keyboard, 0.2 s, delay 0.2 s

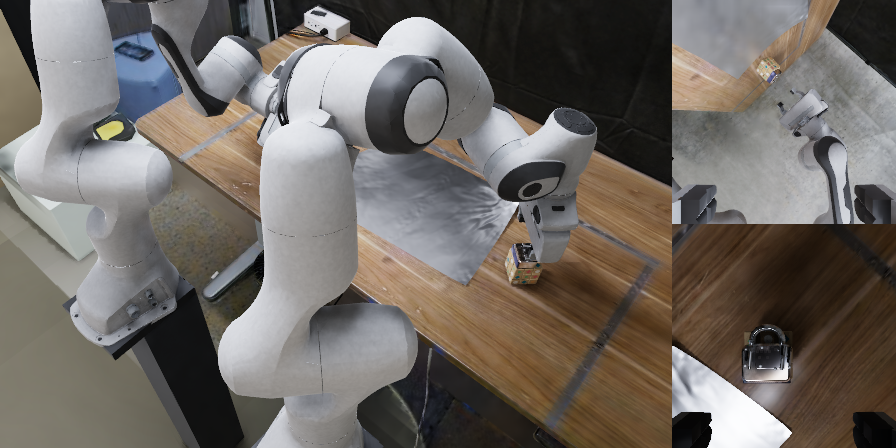R 371 876 716, -1 100 1, 3 1 -100, 76. L -44 815 971, 76 0 -65, 46 -70 54, 78. Camera 1035, 0 76 65, 100 0 0

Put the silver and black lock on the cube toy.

R> z2 L> x1
